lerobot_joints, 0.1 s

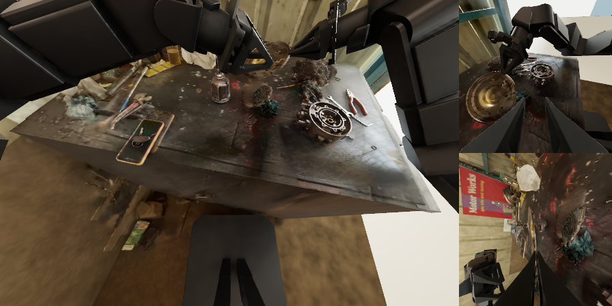R joints -57 38 32 -100 -110 -49 61, 630 -147 189, 36 78 -51, 6 -57 -82, 2. L joints 84 -35 -79 109 85 -10 -33, 515 -44 225, 15 -90 -42, -99 -13 -8, 33. Torso joints 40. Base. Camera 219 26 352, 50 0 -86, 0 -100 0
{"right_j1.pos": -57.2, "right_j2.pos": 37.8, "right_j3.pos": 32.1, "right_j4.pos": -99.7, "right_j5.pos": -110.2, "right_j6.pos": -48.6, "right_j7.pos": 61.1, "right_grip.pos": 2, "left_j1.pos": 84.1, "left_j2.pos": -35.4, "left_j3.pos": -78.7, "left_j4.pos": 108.9, "left_j5.pos": 85.0, "left_j6.pos": -9.9, "left_j7.pos": -33.2, "left_grip.pos": 33, "t1.pos": 39.8, "forward.pos": 0.0, "left.pos": 0.0, "turn_left.pos": 0.0}

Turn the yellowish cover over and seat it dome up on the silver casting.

{"right_j1.pos": -58.5, "right_j2.pos": 39.9, "right_j3.pos": 32.5, "right_j4.pos": -100.5, "right_j5.pos": -108.9, "right_j6.pos": -40.8, "right_j7.pos": 63.9, "right_grip.pos": 0, "left_j1.pos": 84.1, "left_j2.pos": -35.4, "left_j3.pos": -78.7, "left_j4.pos": 108.9, "left_j5.pos": 85.0, "left_j6.pos": -9.9, "left_j7.pos": -33.2, "left_grip.pos": 34, "t1.pos": 39.8, "forward.pos": 0.0, "left.pos": 0.0, "turn_left.pos": 0.0}
